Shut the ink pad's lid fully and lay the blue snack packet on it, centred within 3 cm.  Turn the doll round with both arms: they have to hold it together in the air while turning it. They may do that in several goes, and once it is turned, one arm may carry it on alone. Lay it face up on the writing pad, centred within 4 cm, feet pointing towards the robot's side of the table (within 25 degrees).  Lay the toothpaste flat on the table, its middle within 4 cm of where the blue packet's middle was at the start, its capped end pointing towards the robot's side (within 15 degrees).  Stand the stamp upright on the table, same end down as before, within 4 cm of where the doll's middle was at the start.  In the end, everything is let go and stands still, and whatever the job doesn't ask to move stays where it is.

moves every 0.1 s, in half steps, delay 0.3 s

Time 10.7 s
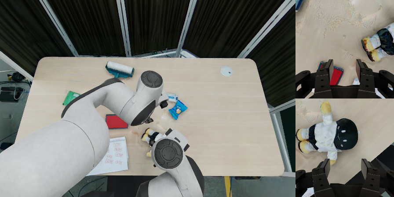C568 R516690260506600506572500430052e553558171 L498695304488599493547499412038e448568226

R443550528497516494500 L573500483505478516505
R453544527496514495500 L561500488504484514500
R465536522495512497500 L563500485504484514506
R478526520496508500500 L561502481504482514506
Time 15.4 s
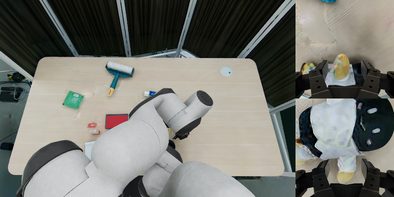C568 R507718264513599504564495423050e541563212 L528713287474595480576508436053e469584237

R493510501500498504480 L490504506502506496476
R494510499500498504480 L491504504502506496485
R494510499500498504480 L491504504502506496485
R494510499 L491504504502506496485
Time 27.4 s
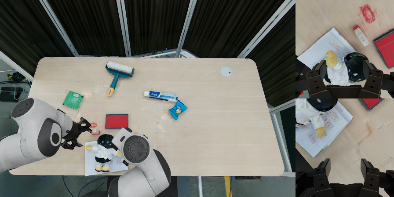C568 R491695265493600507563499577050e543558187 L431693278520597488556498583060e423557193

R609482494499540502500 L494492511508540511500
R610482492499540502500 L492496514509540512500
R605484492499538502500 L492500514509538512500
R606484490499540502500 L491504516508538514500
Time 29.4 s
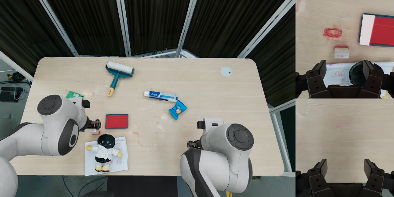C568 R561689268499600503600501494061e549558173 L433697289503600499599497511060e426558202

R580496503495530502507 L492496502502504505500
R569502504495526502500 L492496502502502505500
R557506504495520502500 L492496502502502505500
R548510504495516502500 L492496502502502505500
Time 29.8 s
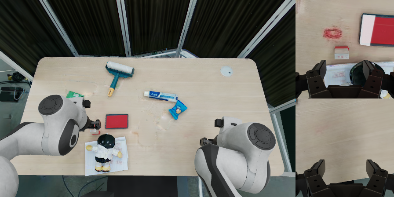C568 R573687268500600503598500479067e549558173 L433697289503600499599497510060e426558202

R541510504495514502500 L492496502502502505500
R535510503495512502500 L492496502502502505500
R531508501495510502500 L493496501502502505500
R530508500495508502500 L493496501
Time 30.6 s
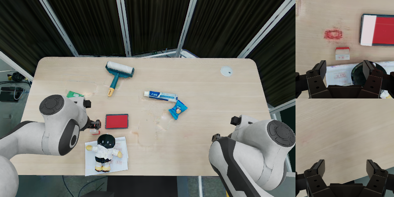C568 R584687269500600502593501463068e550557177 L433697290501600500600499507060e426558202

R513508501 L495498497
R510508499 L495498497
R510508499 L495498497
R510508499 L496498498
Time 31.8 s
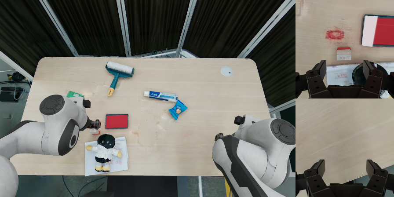C568 R587687269500600500592500461068e551557179 L432697290500600500600500509060e426558202

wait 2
L501516498
L501534498
L501558498
L500578500497498501500
L500584500
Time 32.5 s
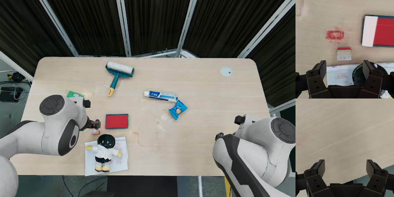C568 R587688269500600500592500460068e552557180 L432697290500600500600500509060e427558203

L503584504
L504574505
L506562506
L504548509
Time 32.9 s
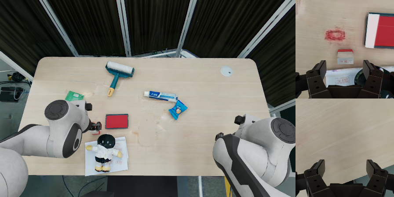C568 R587688269500600500592500460068e552557180 L431706289499600501600501509060e429559210

L503536511
L502526513
L502518513
L502514513
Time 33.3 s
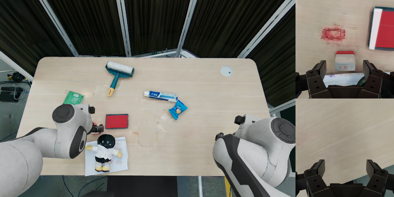C568 R587688269500600500592500460068e552557180 L432713288498600500599502510060e431561217

L502512513
L500510512500500496460
L501510510500500496460
L501512510499502497460
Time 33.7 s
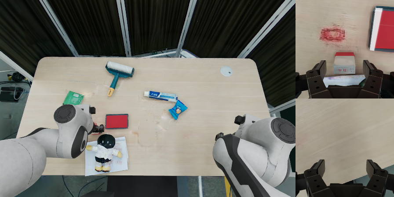C568 R587688269500600500592500460068e552557180 L432714288498600500599502510060e431562219

L500512509499502497460
L501512507499502497469
L501512507499502497469
L499512506499502497469
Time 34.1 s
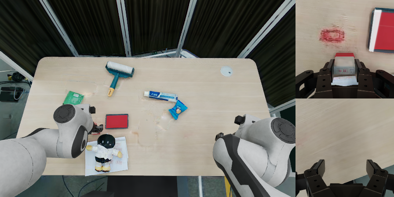C568 R587688269500600500592500461068e552557180 L432714289499600501599501511031e431562219

L499512506
L499512506
L499512506
L499512506
L500488504
L499464502
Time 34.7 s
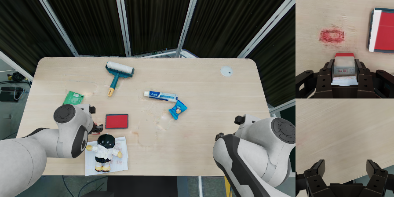C568 R587688269500600500592500461068e552557180 L432714289499600501599501510031e431562219

L525434514498506499490
L551406524498514499490
L578408529498520499490
L595420527500524500490
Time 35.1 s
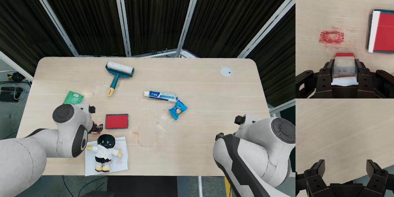C568 R587688269500600500592500461068e552557180 L432714290500600501600500510031e431562219

L599442520499526502490
L571464507498520504490
L569478495498518504490
L571484487498518504490
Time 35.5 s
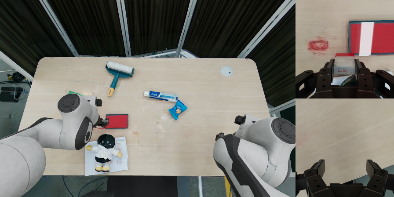C568 R587687269500600500592500461068e552557180 L443705295501600501600499501031e432560214

L580490483497518505490
L566490484497514505490
L570494481497514505490
L572498478497514505490
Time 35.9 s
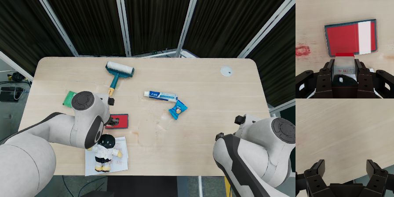C568 R587687269500600500592500461068e552557180 L455703296502600501599498490031e434560214

L579502473497516505490
L564500476497512505490
L568502476499512506490
L571502475500512504490
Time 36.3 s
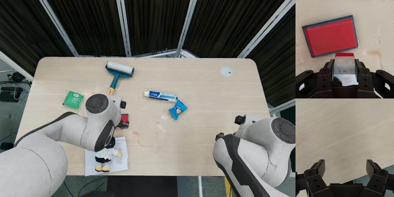C568 R587687269500600500592500461068e552557180 L467703293502600501598498480031e437561214

L581502474500514504490
L563500480500512504490
L568502480502512505490
L572502481502514505490
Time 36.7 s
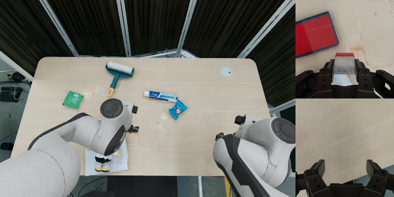C568 R587687269500600500592500461068e552557180 L477704289502600500596498473031e439561214

L581504478502516505490
L566502484502512505490
L569504483502512505490
L567504482502512505490
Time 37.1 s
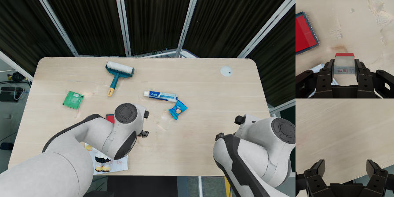C568 R587688269500600500592500461068e552557180 L488705285502600499594498466031e443562215

L569502483503514506490
L564502483503512506490
L543498492503508506490
L534498496502506505490
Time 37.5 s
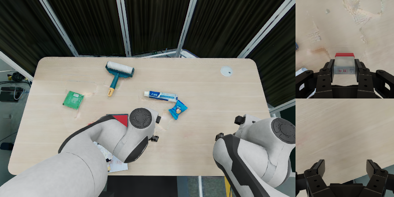C568 R587688269500600500592500461068e552557180 L500707280502600499591497458031e447563217

L526496498503504506490
L523496499503504506490
L523494496503504506490
L521494495503504506490
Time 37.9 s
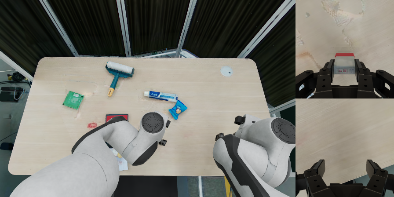C568 R587688269500600500592500461068e552557180 L508708278502600499588497453031e450565218

L518494496503504506490
L517494498503502506490
L517494498503502506490
L514492499503502506490
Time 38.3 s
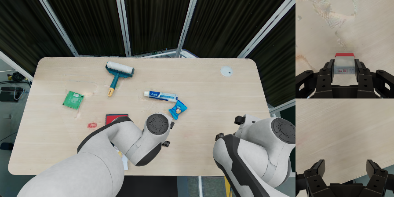C568 R587688269500600500592500461068e552557180 L511708277502600499587497451031e451565219

L509492500503502506490
L503492504503500506490
L500490504503498506490
L497490505503498506490
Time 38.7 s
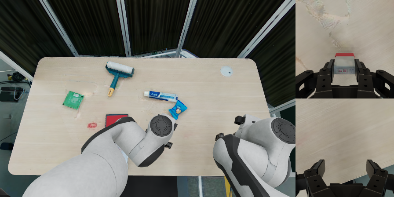C568 R587688269500600500592500461068e552557180 L514709276502600499586497449031e452566219

L497490505503498506490
L497490505503498506490
L495490504503498506490
L495490504503498506490
L496490503
L496492503
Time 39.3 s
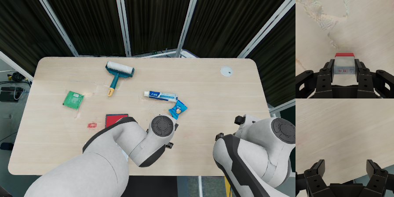C568 R587688269500600500592500461068e552557180 L514709276502600499586498449031e452566219

L495492502
L496492503
L495492502
L494494503
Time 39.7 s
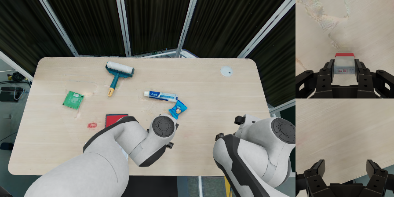C568 R587688269500600500592500461068e552557180 L514708276502600500586498450031e452566219

L494494503
L495508504
L498524508
L498532508
L500538509
L501536510
L502530508
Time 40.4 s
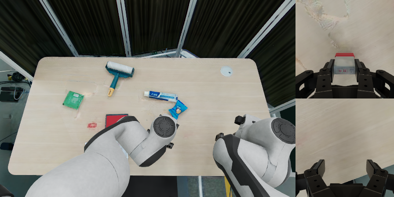C568 R587688269500600500592500461068e552557180 L514710276500600499586499450031e453567220

L502522508
L501516510
L500514509
L500516509
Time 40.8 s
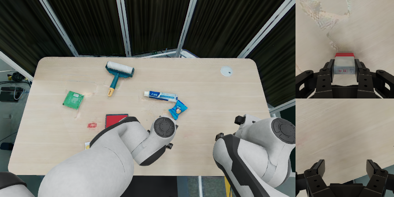C568 R587688269500600500592500461068e552557180 L514714276500600498586499450032e455568223

L500514509503500499532
L500514509503500499532
L500514509503500499532
L498514508503500499525
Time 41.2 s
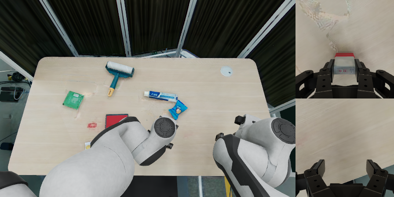C568 R587688269500600500592500461068e552557180 L514715276500600499586499450032e455569223

L500508509503500499513
L500502509
L501498507
L501496507
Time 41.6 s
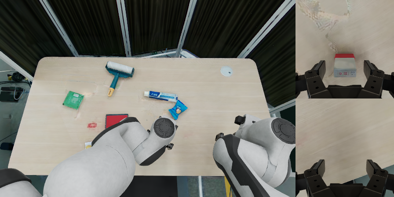C568 R587688269500600500592500461068e552557180 L514716276500600499587499450063e456569224

L499496506
L498496504
L499496502
hold
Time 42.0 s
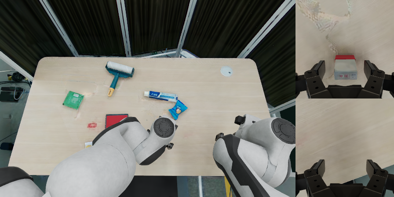C568 R587688269500600500592500461068e552557180 L514717277500600499586499450063e456570225

L500474500
L498452499
L499410502
L497370501
L512376520499506502500
L525398537499510502500
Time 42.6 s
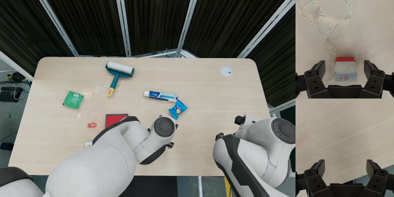C568 R587688269500600500592500461068e552557180 L515715278501600500586499450063e455569223

L536432547498512499500
L544472556496514500507
L547496565493514501507
L551512574493516501507
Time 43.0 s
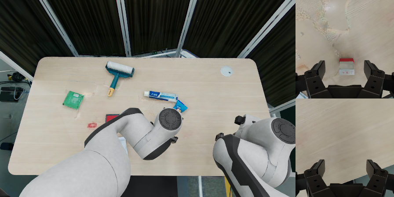C568 R587688269500600500592500461068e552557180 L518701284500600502585501448063e452566219

L553520582493516501500
L555522587495516502500
L555518587495516502500
L556512588495516502507
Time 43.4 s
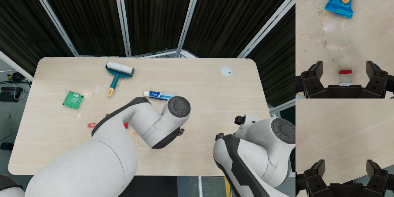C568 R587688269500600500592500461068e552557180 L526698294501600502582501442070e456570225

L552508584496516503507
L547504576496516503507
L540502563496514503500
L533500552496512503500
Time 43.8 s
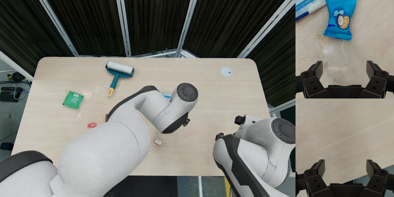C568 R587688269500600500592500461068e552557180 L533701305501600502578500438074e461576232

L525498541496510503500
L520494534497510501500
L515492527496508500500
L512492523496508500500
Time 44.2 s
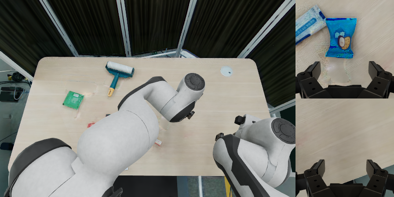C568 R587688269500600500592500461068e552557180 L539703314500600502575501434077e465583239

L510490519496508500500
L510490519496508500500
L510490519497508501500
L507490516497506501500
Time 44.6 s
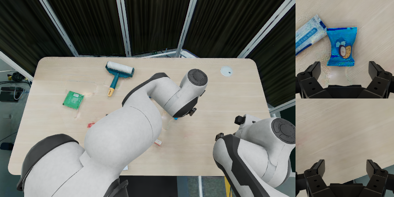C568 R587688269500600500592500461068e552557180 L542704318500600502574501432077e467587241

L504490509497506501500
L500490504496504500500
L497490501495504502500
L497488501495504502500
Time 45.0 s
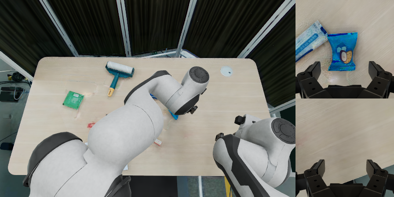C568 R587688269500600500592500461068e552557180 L544704321500600502573501431077e468589243

L497488501496504500500
L500486500
L498488499
L498488499
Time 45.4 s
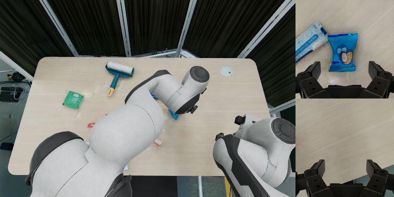C568 R587688269500600500592500461068e552557180 L544704321500600501573501431077e469590243

L498488499
L498488499
L498488499
L498488499
L499490497
L502492496
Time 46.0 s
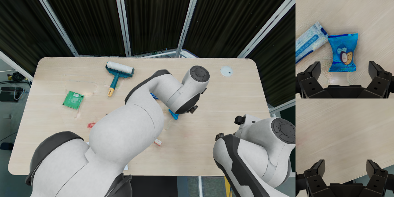C568 R587688269500600500592500461068e552557180 L544704321500600501572501431077e469590243

L504494493
L502496492
L502498492
L502498492
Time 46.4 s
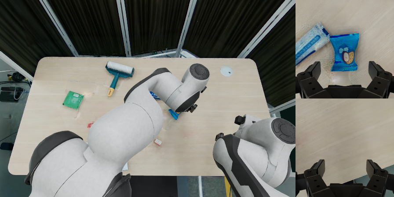C568 R587688269500600500592500461068e552557180 L543703322499600501571501430077e468590243

L502498492
L502498492
L502498492
L502498492
L501498494
L500498496
L499498497
L499498497
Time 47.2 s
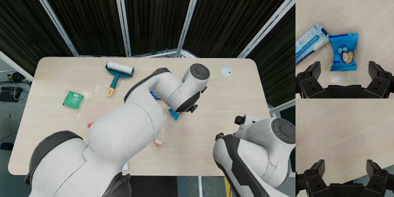C568 R587688269500600500592500461068e552557180 L543703321500600500571500430077e468590243

L499498497
L500498496
L500498496
L500498496
L500498496
L500498496
L499498497
L498528499
L499558502500498500500
L500566504
L503582511503496499500
L506588517503494499500
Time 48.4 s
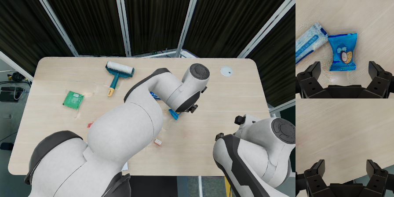C568 R587688269500600500592500461068e552557180 L543703321500600499571500430077e468590244

L505584519505494498500
L507578520505496498500
L512564520505496498500
L513554518505496498500
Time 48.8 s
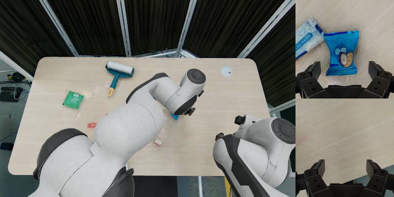C568 R587688269500600500592500461068e552557180 L542713320499600498572499430077e469594246

L514542519505496498500
L512534520507496499500
L512526520507496499500
L510520519506496501500
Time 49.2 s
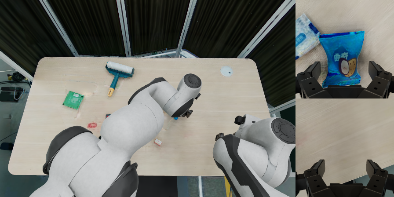C568 R587688269500600500592500461068e552557180 L542722320500600497572498431077e471598248

L511516517506496501500
L511514517506498501500
L511512517506498501460
L510512515506498501460
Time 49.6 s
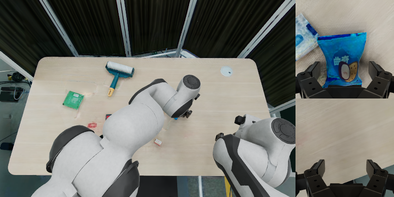C568 R587688269500600500592500461068e552557180 L542724320500600497572498431077e471600249

L510514515506498501460
L508514514506498501460
L508514514506498501460
L507516513506498501460
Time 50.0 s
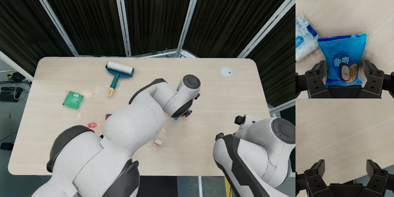C568 R587688269500600500592500461068e552557180 L543724320500600497572498431055e471600249

L507516513506498501460
L507516513506498501490
L507516513506498501490
L507516513506498501490
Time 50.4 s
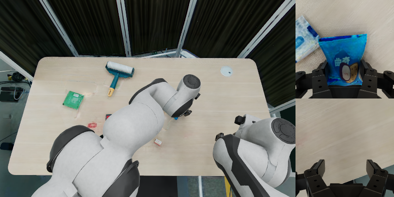C568 R587688269500600500592500461068e552557180 L543724321500600497572498431047e472600249

L507514513506498501490
L505490507
L501466503
R488502514500506500500 L475448495502504501490
R477506526500512500500 L450432491502508501490
R471506532500516500500 L434424484502512501490
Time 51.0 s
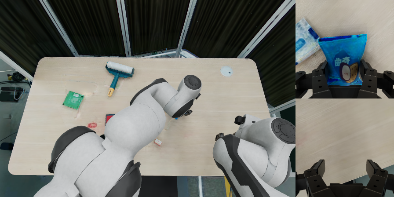C568 R587688269500600500592500461068e551557180 L543723321500600499572499431047e472600248

R458510547500526500500 L407434474499518502490
R447516562497532501500 L390450464499524502490
R438520575497536501500 L381466459497526501490
R450522570496528503500 L403476460498522499490
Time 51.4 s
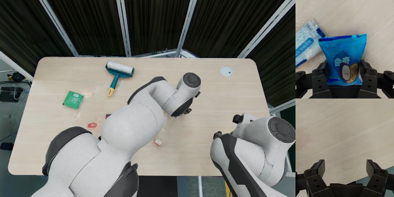C568 R584687271500600501591500458068e551557180 L540719323500600500571500430047e470597247

R448526577496530503500 L405478457498522499490
R447530580495532504500 L408476456498524499490
R441532586495536504500 L403476453499526497490
R449530575495530504500 L420474458501522498490
